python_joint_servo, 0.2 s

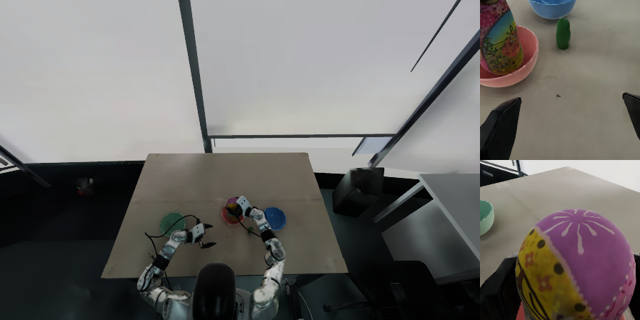R joints -70 -33 49 44 57 7 35, 448 -22 148, 56 79 -25, 81 -58 -1, 66. L joints -36 58 -24 -6 -41 24 -52, 296 65 117, 24 -88 -41, -96 -27 1, 81. Camera -46 -45 1077, 65 -2 -76, -1 -100 2
right.servo_j([-1.216, -0.574, 0.863, 0.774, 0.993, 0.117, 0.619])
right.gripper.move(0.066)
left.servo_j([-0.622, 1.019, -0.415, -0.096, -0.717, 0.424, -0.903])
left.gripper.move(0.081)

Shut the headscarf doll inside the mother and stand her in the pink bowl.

right.servo_j([-1.204, -0.552, 0.868, 0.813, 0.981, 0.083, 0.631])
right.gripper.move(0.053)
left.gripper.move(0.082)
